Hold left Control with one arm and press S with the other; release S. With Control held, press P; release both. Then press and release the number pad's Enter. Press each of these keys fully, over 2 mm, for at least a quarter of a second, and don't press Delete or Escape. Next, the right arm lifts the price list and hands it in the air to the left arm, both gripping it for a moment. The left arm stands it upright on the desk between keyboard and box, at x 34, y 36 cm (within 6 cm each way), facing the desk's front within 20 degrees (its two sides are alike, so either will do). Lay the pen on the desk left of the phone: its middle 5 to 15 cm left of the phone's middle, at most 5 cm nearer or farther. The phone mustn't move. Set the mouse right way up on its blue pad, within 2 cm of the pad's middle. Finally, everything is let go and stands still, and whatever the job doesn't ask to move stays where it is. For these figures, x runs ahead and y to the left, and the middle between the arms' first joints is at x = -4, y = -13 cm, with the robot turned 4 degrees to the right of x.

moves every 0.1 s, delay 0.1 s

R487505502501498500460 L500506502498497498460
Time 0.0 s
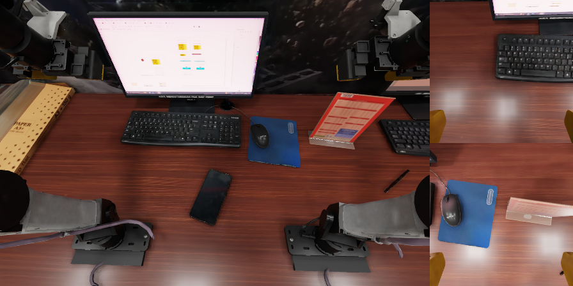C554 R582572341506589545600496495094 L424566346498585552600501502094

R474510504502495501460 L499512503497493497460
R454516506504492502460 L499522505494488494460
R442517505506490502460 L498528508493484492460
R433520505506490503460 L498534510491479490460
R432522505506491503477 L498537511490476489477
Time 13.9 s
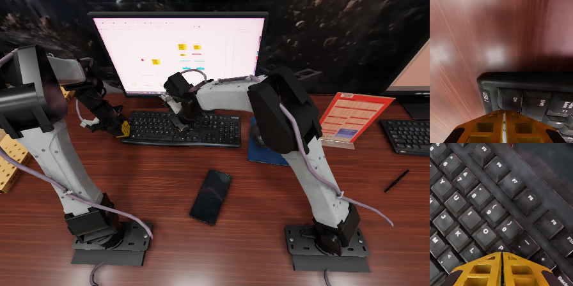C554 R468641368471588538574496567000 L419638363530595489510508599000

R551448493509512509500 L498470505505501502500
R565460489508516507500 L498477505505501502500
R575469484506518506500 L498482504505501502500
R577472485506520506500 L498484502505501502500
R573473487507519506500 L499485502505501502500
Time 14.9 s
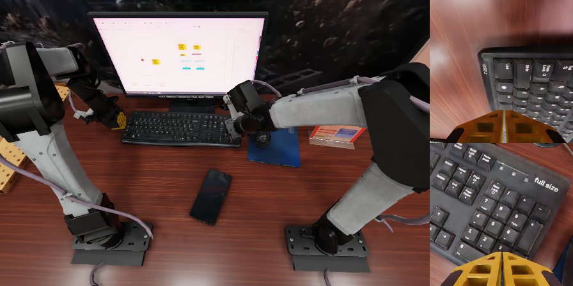C554 R515636356483585550593497537000 L418629364529595493510504599000

R506501502
R503499501
R501495502
R501493503
R501492503
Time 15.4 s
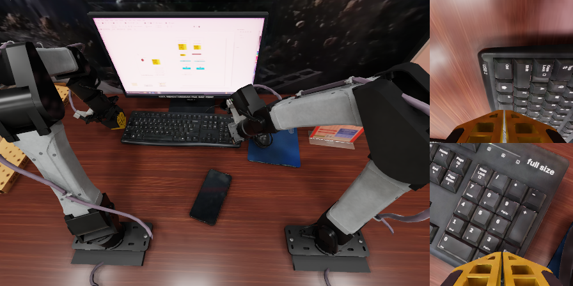C554 R517639356485587548593496535000 L418629364529595493511504599000

R501492503
R500493502
R500493502
R500493501
R500493501
R499493501
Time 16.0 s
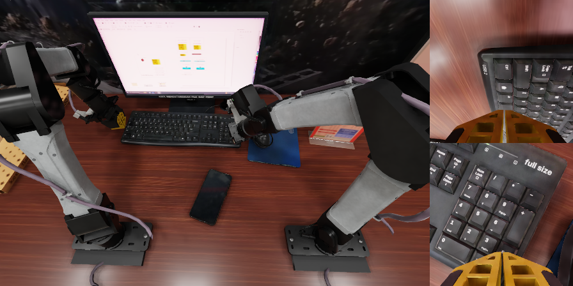C554 R517639356485586548594497535000 L418629364529595493511504599000

R499494502
R499497501
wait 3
R500505500499500499500
R501511499
R501516498497500498500
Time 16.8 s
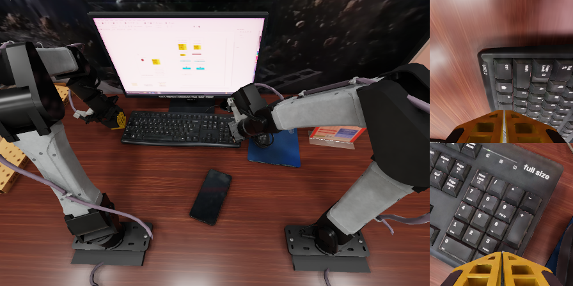C554 R517638356484585550594497535000 L418629364529596493511504599000

R503522495495500496500
R504526494493500495500
R504529493493500495500
R504524494494500495500
R503519495495500496500
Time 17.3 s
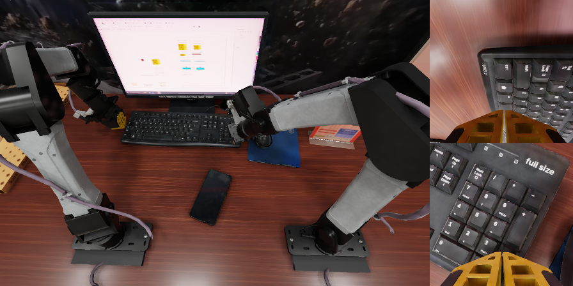C554 R517641356485586548594497535000 L418629364529596493511504599000

R503515496496500497500
R503515496496500497500
R503515496496500497500
R503515496496500497500
R502512497497500497500
R502507498
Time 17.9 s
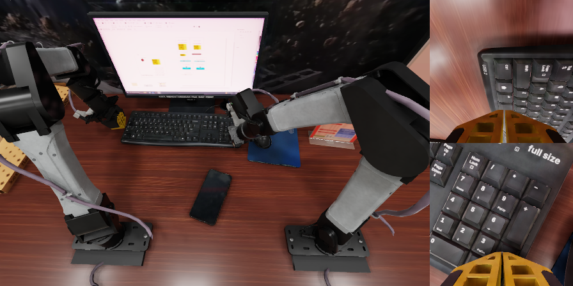C554 R518643355487588546594496535000 L418629364529596493511504599000

R501506498
R501506498
R502492498498500498540
R502478498498500498540
R503466501501501499540
R499455504504501502527
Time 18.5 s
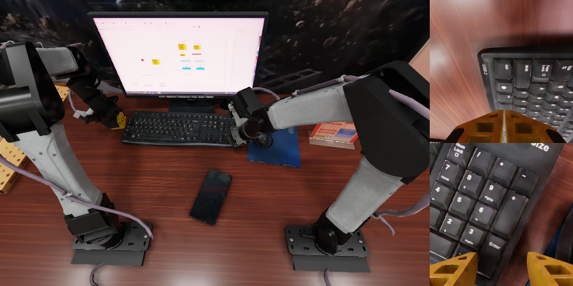C554 R521643354492590542594493534044 L418629364529596493511504599000

R503446509510508503516
R509443512514516501500
R523442512517526498500
R531439511519533496500
R537435511522537495500
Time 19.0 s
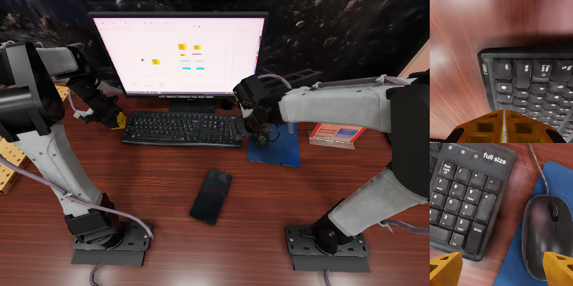C554 R528629353506587548598486513065 L418629364529596493511504599000

R540431513524539495500
R542431512525540494500
R544432511526541494500
R546435510527541494500
R548439509528541494500
